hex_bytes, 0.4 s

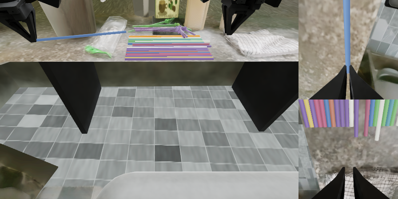R 237 167 448, 0 100 -2, 0 2 100, 11. L -312 167 391, -2 99 10, 21 10 -97, 4. Base. Camera 225, 0 72 70, 100 0 0

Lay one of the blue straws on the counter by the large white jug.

8128538467B480B7FBE0959879D8258737E178BFA8800800800
